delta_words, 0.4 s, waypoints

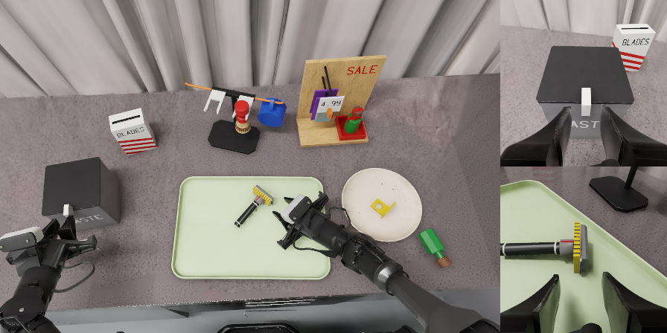R 65 803 300, -62 51 60, 66 -8 74, 38. L -401 691 222, -17 48 86, 98 0 19, 27. Camera 848, -2 89 46, 100 2 0

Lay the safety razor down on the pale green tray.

R left 19 down 7 away 18 tipaway 1 open 1 L right 0 open 1
